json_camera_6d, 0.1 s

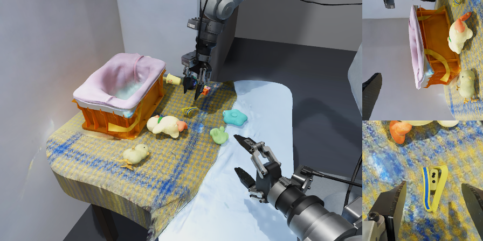R 33 -92 879, -25 87 43, -68 -47 56, 53. L 118 71 551, -45 -45 77, 13 82 55, 88. Camera 601, 0 -76 -65
{"right": {"position": [0.033, -0.092, 0.879], "rotation": [-0.686, 0.153, -0.711, -0.683, -0.472, 0.557], "gripper": 0.053}, "left": {"position": [0.118, 0.071, 0.551], "rotation": [0.882, -0.350, 0.317, 0.129, 0.824, 0.551], "gripper": 0.088}}

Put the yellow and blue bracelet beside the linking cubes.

{"right": {"position": [0.034, -0.090, 0.882], "rotation": [-0.688, 0.154, -0.709, -0.681, -0.473, 0.559], "gripper": 0.052}, "left": {"position": [0.118, 0.071, 0.551], "rotation": [0.882, -0.349, 0.317, 0.129, 0.825, 0.551], "gripper": 0.089}}
